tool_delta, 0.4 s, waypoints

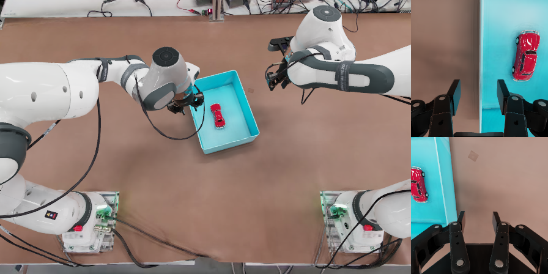R 259 838 494, -10 99 -2, 96 10 25, 46. L -83 886 420, 10 99 2, 96 -10 28, 45. Camera 1036, -2 94 33, 100 2 0

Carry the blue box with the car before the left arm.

R500500500500500500499 L503500574501501500501
